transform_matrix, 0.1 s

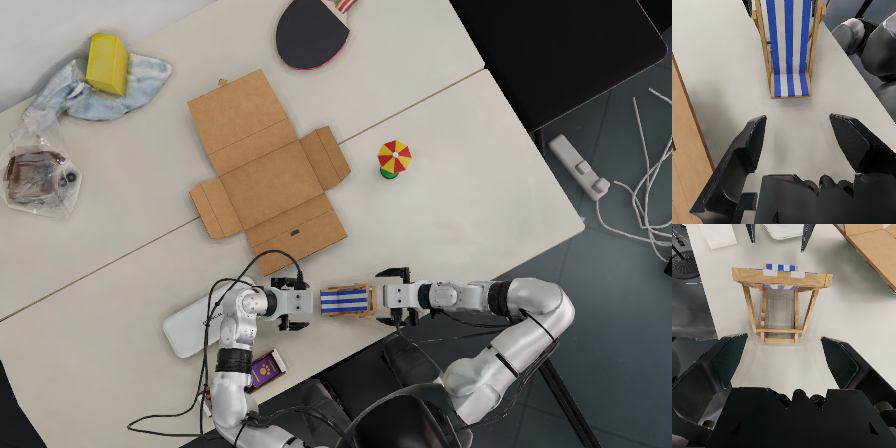R 205 -103 42, 38 66 -65, 87 -49 1, 81. L 269 38 49, -33 -54 -78, -87 49 3, 69. Camera 223 -8 1354, 12 -7 -99, -50 -87 0
right matrix: 0.312 0.870 0.381 0.205 0.571 -0.492 0.658 -0.103 0.760 0.012 -0.650 0.042; gripper: 0.081
left matrix: -0.362 -0.872 -0.329 0.269 -0.687 0.488 -0.538 0.038 0.630 0.031 -0.776 0.049; gripper: 0.069

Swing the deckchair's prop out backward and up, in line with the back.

right matrix: 0.324 0.872 0.368 0.201 0.568 -0.490 0.661 -0.101 0.757 -0.005 -0.654 0.039; gripper: 0.082
left matrix: -0.369 -0.876 -0.310 0.273 -0.676 0.482 -0.557 0.034 0.638 0.004 -0.770 0.058; gripper: 0.070
